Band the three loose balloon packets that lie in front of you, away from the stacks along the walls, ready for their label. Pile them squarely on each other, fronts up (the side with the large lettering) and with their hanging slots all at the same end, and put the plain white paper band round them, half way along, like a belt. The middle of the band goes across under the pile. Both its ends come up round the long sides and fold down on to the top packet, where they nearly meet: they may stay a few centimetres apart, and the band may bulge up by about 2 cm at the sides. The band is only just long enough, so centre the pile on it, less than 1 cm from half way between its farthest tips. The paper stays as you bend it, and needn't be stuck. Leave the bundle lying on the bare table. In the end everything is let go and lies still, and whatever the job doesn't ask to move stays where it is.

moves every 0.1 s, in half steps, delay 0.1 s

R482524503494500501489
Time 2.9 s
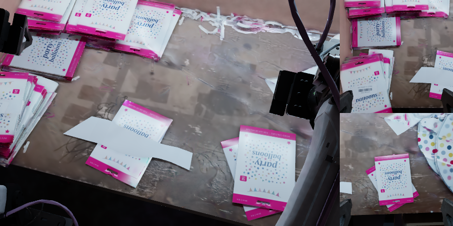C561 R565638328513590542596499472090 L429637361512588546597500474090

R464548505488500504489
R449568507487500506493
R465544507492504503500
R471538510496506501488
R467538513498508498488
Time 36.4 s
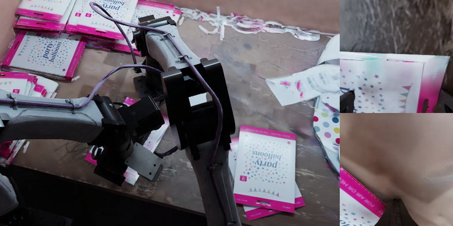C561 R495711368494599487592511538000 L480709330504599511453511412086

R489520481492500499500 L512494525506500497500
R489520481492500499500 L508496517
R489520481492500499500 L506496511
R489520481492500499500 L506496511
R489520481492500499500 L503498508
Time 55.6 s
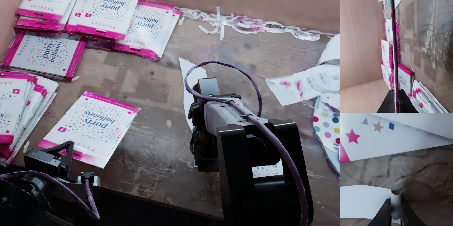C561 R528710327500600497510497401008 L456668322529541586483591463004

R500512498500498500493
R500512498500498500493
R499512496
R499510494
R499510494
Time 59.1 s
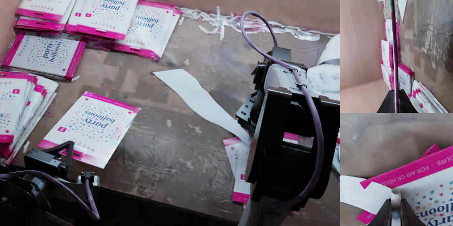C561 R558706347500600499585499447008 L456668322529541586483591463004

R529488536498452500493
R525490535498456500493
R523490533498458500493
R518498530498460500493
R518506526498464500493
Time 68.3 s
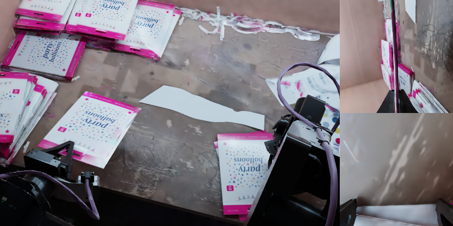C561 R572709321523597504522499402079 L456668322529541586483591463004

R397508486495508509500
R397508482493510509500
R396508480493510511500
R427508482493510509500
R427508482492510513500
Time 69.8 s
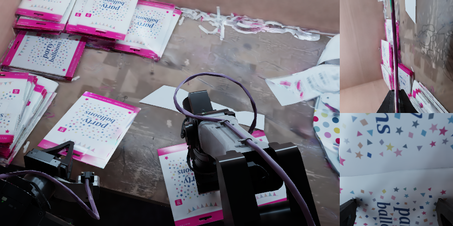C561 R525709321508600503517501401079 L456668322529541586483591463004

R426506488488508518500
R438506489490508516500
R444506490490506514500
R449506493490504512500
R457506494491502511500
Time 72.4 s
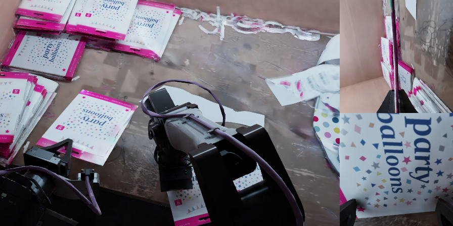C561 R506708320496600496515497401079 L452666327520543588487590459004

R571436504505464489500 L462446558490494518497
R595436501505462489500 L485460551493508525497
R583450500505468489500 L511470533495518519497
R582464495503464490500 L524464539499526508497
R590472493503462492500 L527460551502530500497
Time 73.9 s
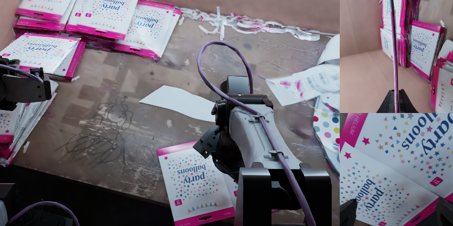C561 R535698321497600497583501444079 L425656364512551585490586450004

R520492495505398493500 L502422570537542493497
R520492495505416493500 L510422557538538495497
R520492495505396493500 L521430535534532497497
R520492495505372493500 L527436518530526500497
R520492495505350493500 L526446511525522503497
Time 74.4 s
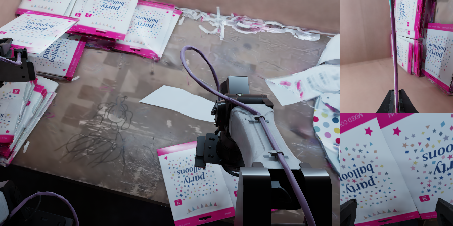C561 R535698322497600498600503503079 L422652374524543587490590458004

R518492496505338495500 L521454507521516503497
R518492496505332495500 L517458508518514501497
R516492496505328495500 L517460506518512501497
R516492496505326495500 L515466506514512502497
R516492496506326497500 L508476503510508501497
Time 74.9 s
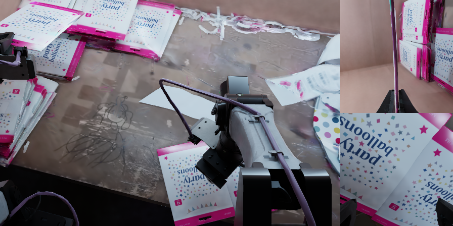C561 R534698322498600498553502585079 L424648374528538588487592464004

R521502493504364485500 L506484501506504501497
R527512492503402475500 L502496500
R527510492505442475500
R528510498506460473500
R528508500508470473500 L500504498
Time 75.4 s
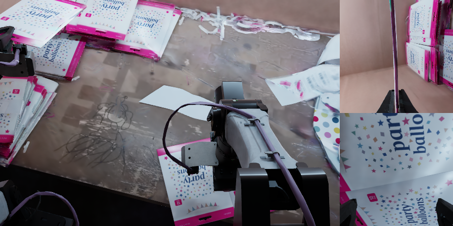C561 R535701320505600499495502600079 L425645375530535589486594468004

R528510498508474473500 L500504498
R526502500507482479500 L498506498
R527500502509484479500 L498506500
R525500505509484479500 L498506500
R524506499507482477500 L498506500
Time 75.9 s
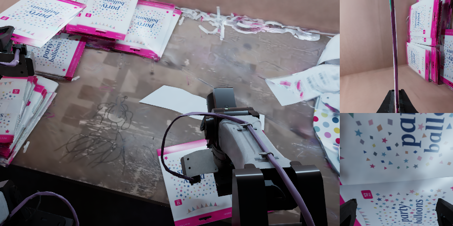C561 R537704319516599502483501599079 L425645375530535589486594468004

R526506498507482477500 L498506500
R524500501507486481500 L498506500
R520496501506490485500 L500506500
R517490504507494489500 L498506500
R514490502505496491500 L498506500
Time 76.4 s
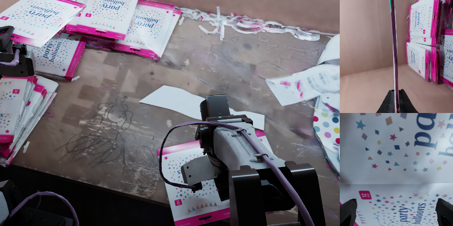C561 R538706319522597505477501597079 L425645375530535589486594468004

R516490500503496492500 L498506500
R514490498503498492500 L500506500
R512492498503498494500 L500506500
R510496497 L502504498
R506498497
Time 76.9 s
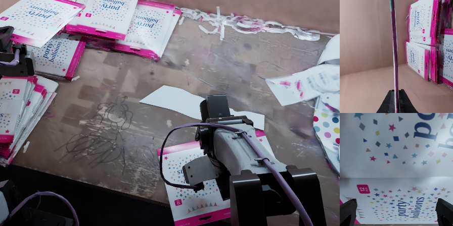C561 R540705319526596507475500597079 L425645375530535589486594468004

hold
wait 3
R494512499
R488524498
R490530497
R490532499
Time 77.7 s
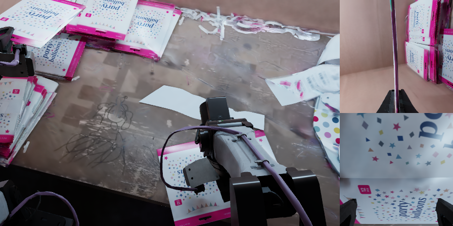C561 R539707318526596507474500597079 L425646375530536589486593467004

R494528501
R496524503
R492518501
R490516501500504500500
R482512501500508500500
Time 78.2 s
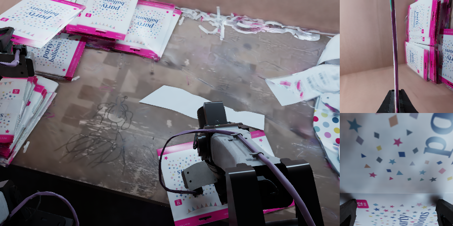C561 R539710319526596508474499597079 L425646375530536589486593467004

R475510497498512500500
R469508496498516500500
R467506499498516500500
R469506498498516502500
R471506498497516505500
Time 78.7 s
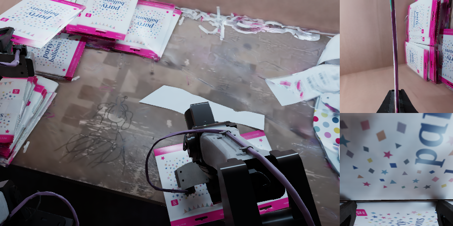C561 R535711319529595507478499598079 L425646375530536589486593467004

R473506496497514505500
R469506498497514506500
R469506498497514506500
R469506498497512506500
R476506499497510506500
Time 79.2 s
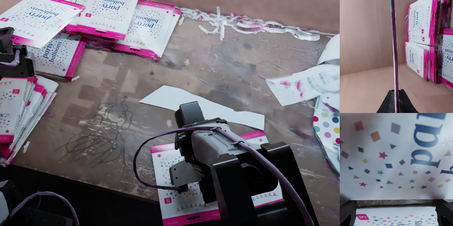C561 R532711319530595506484499599079 L425646375530536589486593467004

R480506499497508506500
R484506498497506506500
R484506498497506506500
R484506498497504506500
R484506498497504506500
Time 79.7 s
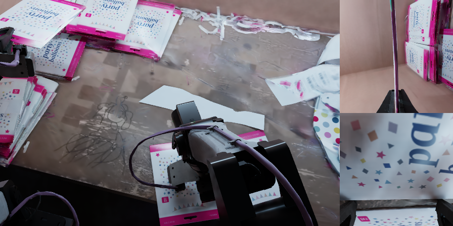C561 R531711319530595505486499599079 L425646375530536589486593467004

R486504498497504506500
R490504497497502505500
R492504497
R494504497
R495504497
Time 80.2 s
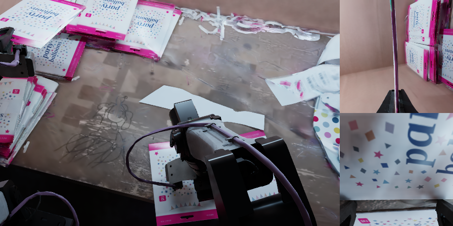C561 R530711319529596504488499599079 L425646375530536589486593467004

R497504496
R497504496
R481504497498506502500
R465504499498512502500
R444504502498520502500
R436504501498526502500
R427504498498530502500
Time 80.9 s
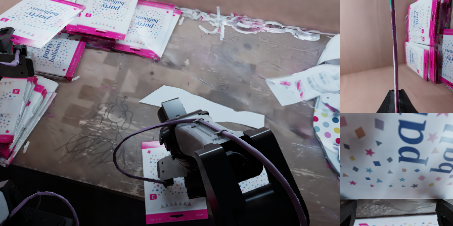C561 R522711321529596503493499600079 L425646375530536589486593467004

R423504499498532502500
R419504501498530502500
R420504503498528502500
R420504507498526502500
R420504509498524502500
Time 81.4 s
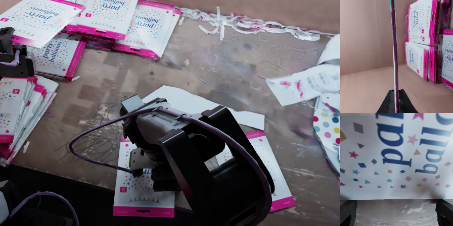C561 R506710323529596498507500600079 L425646375530536589486593467004

R419504511500518502500
R417506514500512502500
R419506515502510502500
R423506515500508500500
R431506514
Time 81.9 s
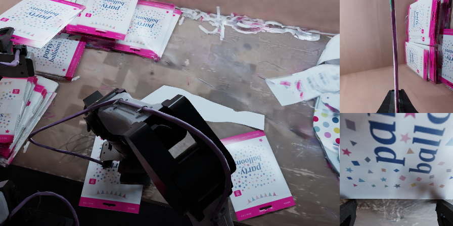C561 R489710326528596496513500599079 L425646375530536589486593467004

R439506513
R449506511
R457506510
R473508508
R487508508
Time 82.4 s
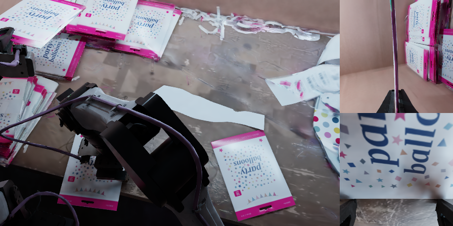C561 R478710328528596495515501599079 L425646375530536589486593467004

R507504505
R517502506
R533494507
R546490508
R553486507
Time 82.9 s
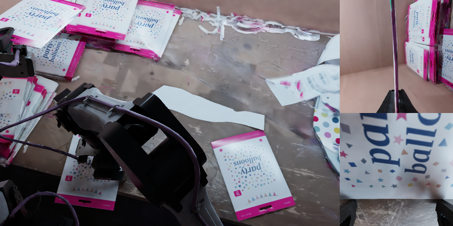C561 R479710327526596495515501599079 L425646375530536589486593467004

R554482511
R548480513505496495500
R542478514506496497500
R539476517508496497500
R539474519508496497500
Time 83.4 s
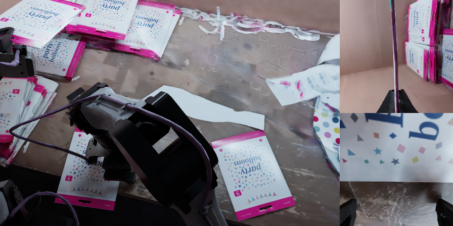C561 R485710326527596492516504599079 L425646375530536589486593467004

R537472521510496497500
R535470519510496497500
R529472520512496496500
R523474521512496496500
R521476519512496496500
